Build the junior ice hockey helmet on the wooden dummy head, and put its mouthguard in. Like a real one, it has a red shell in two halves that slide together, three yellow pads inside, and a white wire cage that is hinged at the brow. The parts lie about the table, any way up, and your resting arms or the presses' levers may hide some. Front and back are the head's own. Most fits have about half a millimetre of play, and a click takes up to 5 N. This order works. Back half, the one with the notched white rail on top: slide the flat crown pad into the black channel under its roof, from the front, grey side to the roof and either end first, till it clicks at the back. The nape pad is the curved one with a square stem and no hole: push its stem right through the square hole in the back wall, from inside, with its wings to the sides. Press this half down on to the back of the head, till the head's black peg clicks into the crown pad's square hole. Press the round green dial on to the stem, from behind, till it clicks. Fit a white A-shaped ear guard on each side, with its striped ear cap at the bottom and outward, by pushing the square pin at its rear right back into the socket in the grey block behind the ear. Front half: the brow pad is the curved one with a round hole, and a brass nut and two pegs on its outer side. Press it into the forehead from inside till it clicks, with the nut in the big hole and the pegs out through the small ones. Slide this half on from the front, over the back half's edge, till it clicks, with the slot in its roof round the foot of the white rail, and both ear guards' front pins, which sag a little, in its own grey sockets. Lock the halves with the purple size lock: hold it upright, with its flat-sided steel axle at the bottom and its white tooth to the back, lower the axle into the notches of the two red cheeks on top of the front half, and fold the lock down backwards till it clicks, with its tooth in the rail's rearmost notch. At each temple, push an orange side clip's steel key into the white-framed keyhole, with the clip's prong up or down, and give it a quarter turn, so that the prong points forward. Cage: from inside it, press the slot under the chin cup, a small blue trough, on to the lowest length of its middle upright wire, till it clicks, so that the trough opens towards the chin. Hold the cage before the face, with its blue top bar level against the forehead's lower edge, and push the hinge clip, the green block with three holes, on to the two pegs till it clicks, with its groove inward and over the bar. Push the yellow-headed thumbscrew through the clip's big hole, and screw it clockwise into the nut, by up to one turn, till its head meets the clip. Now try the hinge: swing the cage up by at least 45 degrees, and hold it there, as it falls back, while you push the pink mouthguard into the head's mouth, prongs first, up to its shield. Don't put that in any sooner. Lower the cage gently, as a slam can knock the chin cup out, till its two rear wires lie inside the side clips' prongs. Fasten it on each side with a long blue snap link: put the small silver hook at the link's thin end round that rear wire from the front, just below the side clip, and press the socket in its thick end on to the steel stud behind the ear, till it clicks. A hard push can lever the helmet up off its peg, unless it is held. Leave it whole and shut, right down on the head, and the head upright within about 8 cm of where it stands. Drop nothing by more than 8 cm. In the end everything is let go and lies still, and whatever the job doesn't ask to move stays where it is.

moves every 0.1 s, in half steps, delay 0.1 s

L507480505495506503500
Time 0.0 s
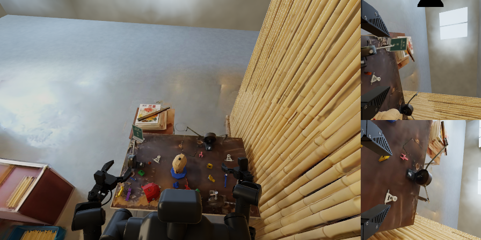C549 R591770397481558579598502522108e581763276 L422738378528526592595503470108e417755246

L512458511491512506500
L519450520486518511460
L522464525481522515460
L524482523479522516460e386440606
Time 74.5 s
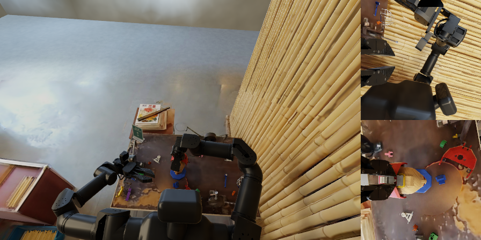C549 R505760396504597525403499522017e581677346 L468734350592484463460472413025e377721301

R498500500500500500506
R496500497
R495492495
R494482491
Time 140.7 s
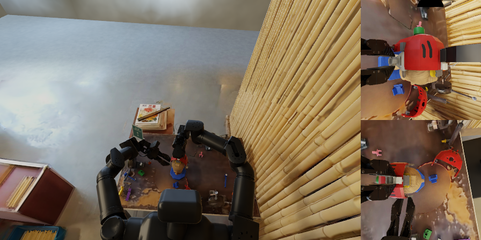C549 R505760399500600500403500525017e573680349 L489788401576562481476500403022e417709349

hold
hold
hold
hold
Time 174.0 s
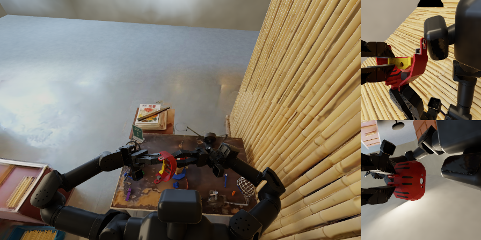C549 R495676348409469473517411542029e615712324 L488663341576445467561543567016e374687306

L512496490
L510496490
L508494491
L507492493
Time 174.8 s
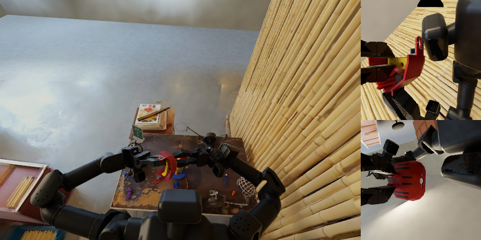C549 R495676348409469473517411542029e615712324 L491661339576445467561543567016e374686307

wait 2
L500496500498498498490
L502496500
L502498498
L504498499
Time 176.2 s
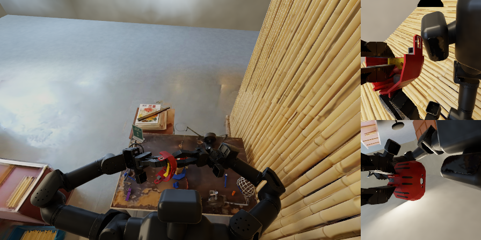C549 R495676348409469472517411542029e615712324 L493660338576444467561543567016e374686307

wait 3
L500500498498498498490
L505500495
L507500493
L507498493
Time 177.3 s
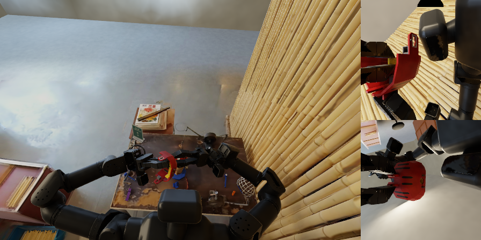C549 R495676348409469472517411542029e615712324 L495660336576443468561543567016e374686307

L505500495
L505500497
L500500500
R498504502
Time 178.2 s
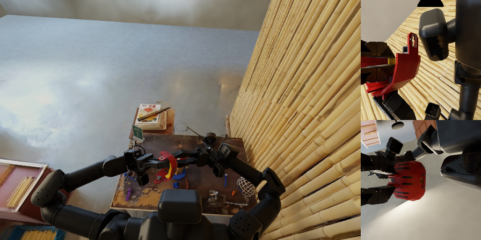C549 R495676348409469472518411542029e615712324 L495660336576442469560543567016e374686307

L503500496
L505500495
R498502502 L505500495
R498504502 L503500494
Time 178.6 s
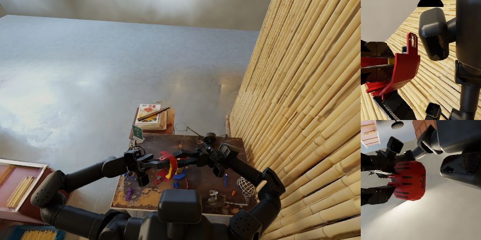C549 R495676348409469472518411542029e615712324 L495660336576442470560543567016e374687306

R497504504 L500500500
R497504504
R498504502
R496504501
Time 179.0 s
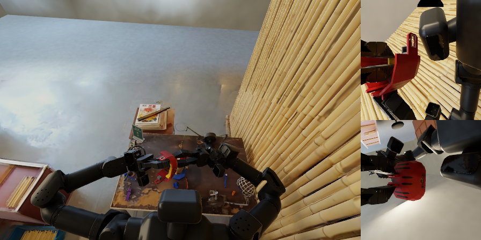C549 R495676348409469472518411542029e615712324 L495660336576442470560544567016e374687307

R496504501
R498504502 L503498496
R498504502 L503498496
R498504502 L505498495
R496504501 L505498495
R496504501 L503500494
R496506501 L503500494
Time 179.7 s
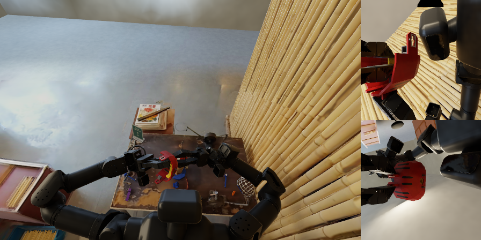C549 R495676348409468472518411542029e615712324 L496660336576442470560543567015e374686307

R496506501 L503500494
R496506501 L503500494
R496506501 L503500494
R496506501 L503500494
R496506501 L503500494
R496506501 L503500494
R496506501 L503500496
R496506501 L501500496
R496506501 L498500498
R496506501 L498502500
R496504501 L496500499
R496504499 L496500499
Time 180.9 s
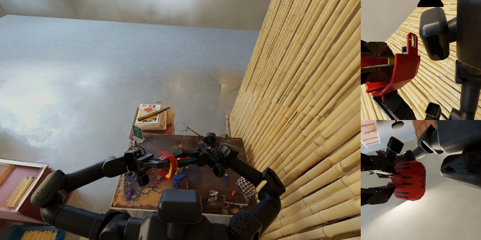C549 R495676348409469473518411542029e615712324 L495660336576442470560544567015e374686307

R496504499
hold
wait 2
L498500500502494500490
L496498497504490503490
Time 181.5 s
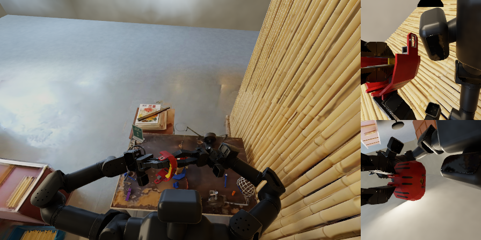C549 R495676348409469473518411542029e615712324 L495660336576442470559544568015e374687306

L500498498502494502490
L503498496
L505498497
L505498497
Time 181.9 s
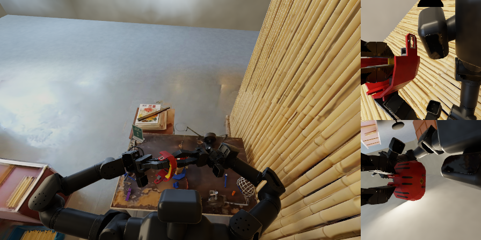C549 R495676348409469473518411542029e614712324 L495660336578444472557544570016e373688304

L505498497
L505496497
L502498498
hold
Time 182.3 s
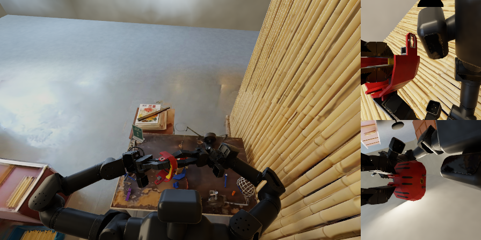C549 R495676348409469472518411542029e614712324 L496660335578444472556544570016e373688304

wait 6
L498500500
L498500502
L496502501
L493502503
L493502503
L496502501
hold
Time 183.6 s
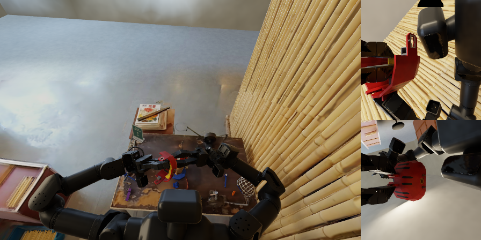C549 R494676348409469473517411542029e614712324 L495660335578444472556544570016e373688304

hold
L498500500500500500514
L500500498500500500507
L500500498500500500505
R502496500
R502496500 L495506503
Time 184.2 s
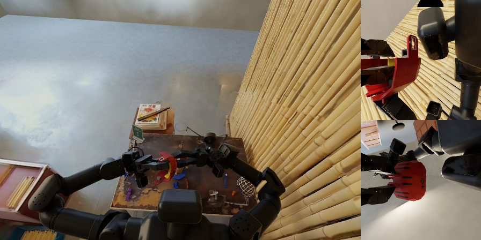C549 R494677348409470473517411542029e614712324 L495660335578443472557543570022e372689303

R502496500 L489512506
R502496500 L480520510
R502496500 L475526513
L484520511
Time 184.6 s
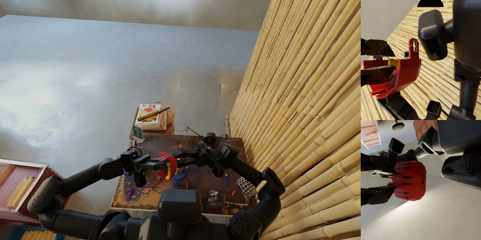C549 R494677348409470473517411542029e614712324 L492662336577443472557543570022e372690302

L486518509
L484520509
L484520511
L488518510
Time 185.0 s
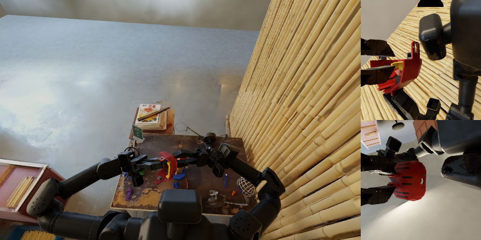C549 R495677348409469473517411542029e614712324 L488664337577443472557543570022e371692300

L490516508
L491514506
L491514506
L491516506
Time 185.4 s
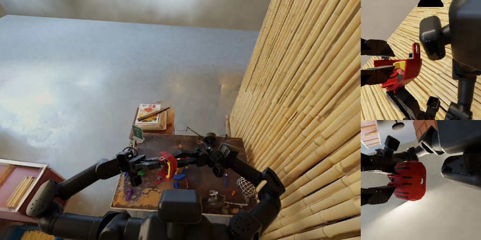C549 R495676348409469473517411542029e614712324 L485666338577443472557543570022e371693298

L493514505
L497510504
L502506502
L502506502
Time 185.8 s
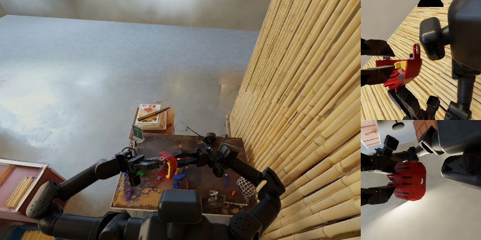C549 R495676348409469473517411542029e614712324 L484667339577443472557543570022e371694298

L502506502
L502506502
L502504502
hold
hold
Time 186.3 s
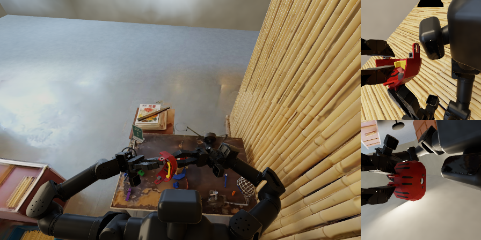C549 R495676348409469473517411542029e614712324 L484668339578444472556544570022e371693298

hold
L506504499506506509478
L511506496515512517478
L513500496521516520485
L513502498521516520500
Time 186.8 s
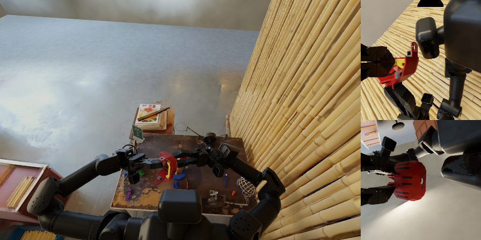C549 R495676348409469473517411542029e614712324 L486669338580452464557544569000e372690302

L513502498521516520500
L511502498519516520500
L513498494517512518500
L516496491512506512500
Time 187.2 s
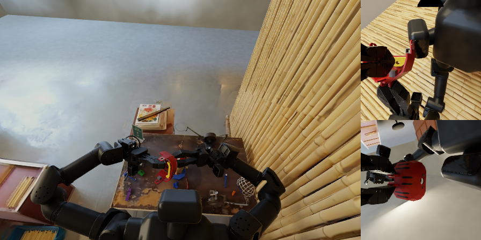C549 R495676348409469473517411542029e614712324 L489671338581470450558544568000e376681310

L514494489509506508500
L507496493506504503500
L507496495506504503500
L509498494507504505500
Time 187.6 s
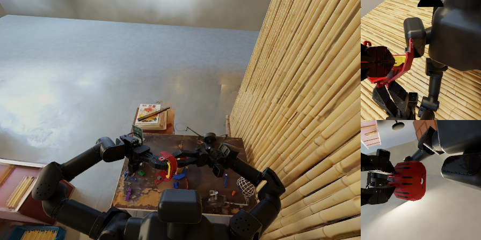C549 R495676348409469473517411542029e614712324 L491670336581477446558544568000e378677312

L512496490509504508500
L512496490507504507500
L507496495505504505500
hold
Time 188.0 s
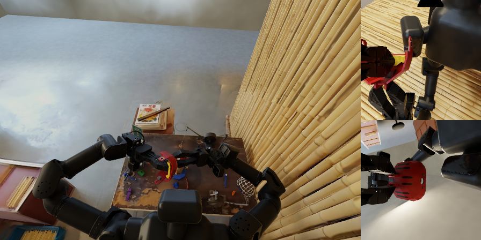C549 R495676348409469473517411542029e614712324 L493670335580483443558544569000e380674314

hold
hold
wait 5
L503498496502502502500
L507498493503502505500
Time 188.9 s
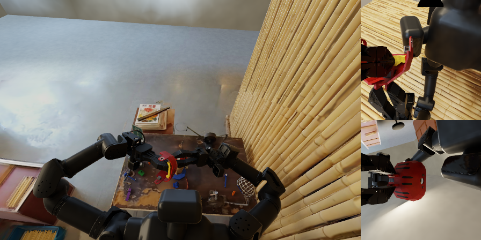C549 R495676348409469473517411542029e614712324 L493670335580485442558544569000e380673315

L507496493
L505498495
L503498494
L503496494
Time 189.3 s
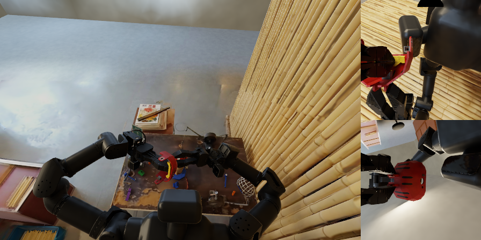C549 R495676348409469473517411542029e614712324 L494670334580487441558544569000e381672315

L503494494
L503494494
L503496494
L503498496
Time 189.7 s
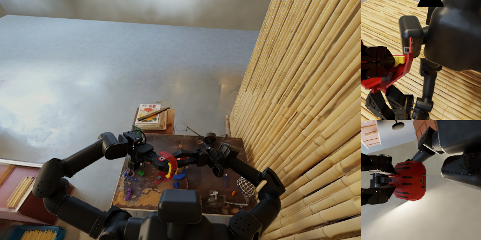C549 R495676348409469473517411542029e614712324 L495669333580487441558544569000e381671315

L505498497
L505498497
L505498495
L505498495
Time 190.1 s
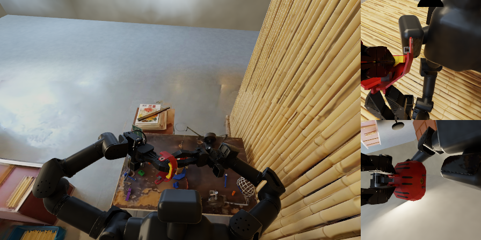C549 R495676348409469472517411542029e615712324 L496669332580487441558544569000e381671315

L505498495
L507498495
L505498495
L503498496
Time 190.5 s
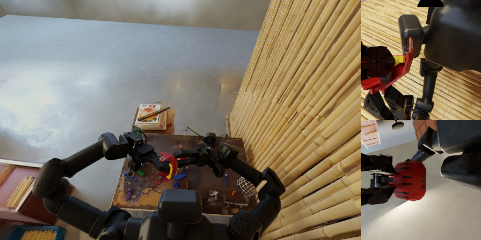C549 R495676348409469472517411542029e615712324 L496669332580487441558544569000e381671315

L503498496
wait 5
L495500503
L488500508
L469504523
L459508533
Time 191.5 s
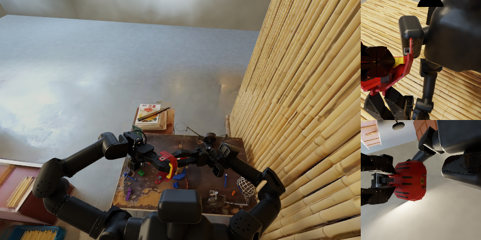C549 R494676348409469473517411542029e615712324 L495668332579487441558543569000e381671315

R501500496 L468506530
L473506523
L473506521
L477506522
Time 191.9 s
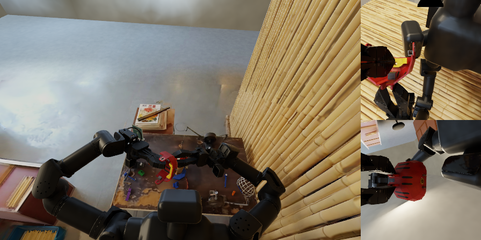C549 R495676348409469473517411542029e615712324 L488669337579487441558543569000e380672314

L482504517
L485504513
L486504511
L486506511e496516501
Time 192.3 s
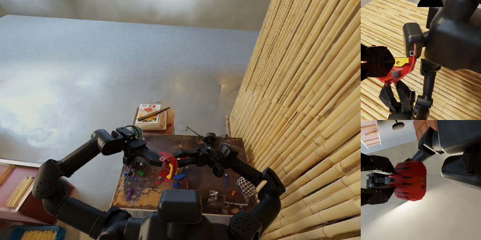C549 R495676348409469473517411542029e615712324 L485670340579487441558543569000e380673314

L488504512e496516501
L488502512
L490502508
L495502505
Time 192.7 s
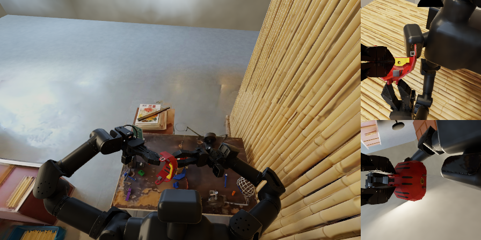C549 R495676348409469473517411542029e615712324 L483670341580487441558543569000e379675314

L497502504
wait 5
L488498518506490499500
L475496536511482498500
R484514497502500492490 L462494550515476497530
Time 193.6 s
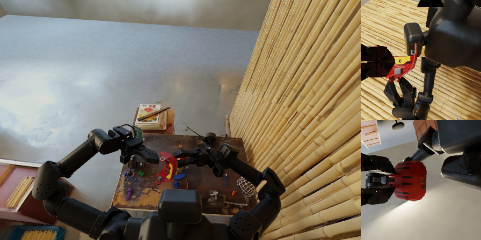C549 R495676348409469473517411542029e614712324 L480671344582488444555542572000e378676313

R469530494505498487490 L457496555517474497530
R469530492505498487490 L460496547515478497525
R463536493505498483490 L461498543515480499510
R455548489506498479490 L457500545515480499500
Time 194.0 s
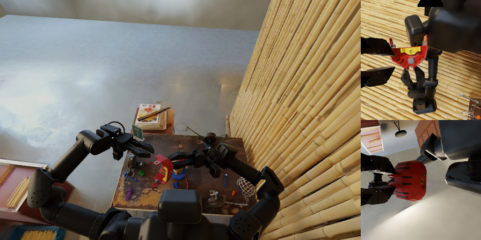C549 R489682347407478471509409540029e613711325 L472671354590492457543533584028e375680307

R450552486509498477490 L452498546515478497500
R454554487509498475490 L448502545515478495500
R458554488509498475490 L444504546517476495500
R460552488509498477490e481504515 L446506545515478497500
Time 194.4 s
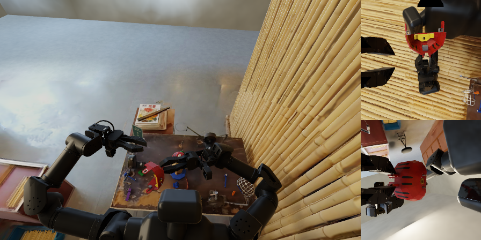C549 R480694345405496470493407535029e611710328 L462672364596494471529523593029e373684303

R463552489509498477490e481506515 L447510543515480497500
R467550490508498479490 L445514542515480495500
R469552492509498477490 L443518542513478494500
R481532494505498485490 L467510524509486498500
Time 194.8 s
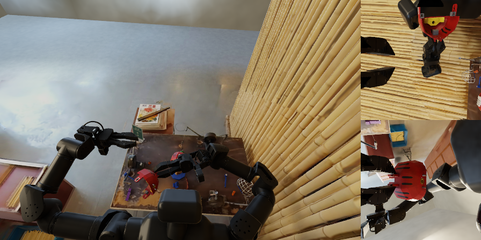C549 R473705344406514470477407530029e608710331 L451675373599494485515512598029e371689298

R485530495507498487490 L469516524509488498500
R480544496510500482490 L459524535513484496500
R477552493510500478490 L447534543513480494500
R485530495507498485490 L468522528509486498500
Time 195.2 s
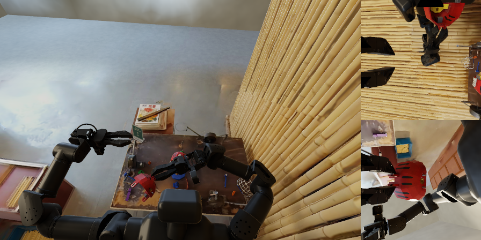C549 R469714343408527470466409525029e605709333 L442679379600493496505504600029e370693295

R488532498507500485490e486504508 L480532531509490498500
R487544502508502481490e486504509 L480542539515488497500
R486548497508500479490 L477560546515486497500
R490530498507498487490 L484538528509490498500
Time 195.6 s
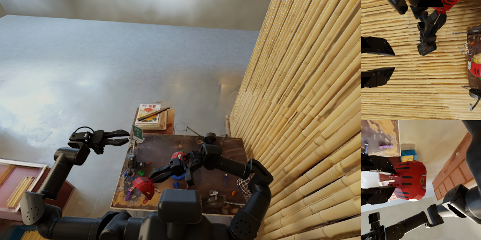C549 R467722343413540473454413520029e603708335 L437686386599490504496494600029e370695295

R492530500507500487490 L507540528506496499500
R493542505510502482490 L522544535515498499500
R493548503512500478490 L529562540514496501500
R496528501507500485490 L515542525506496499500
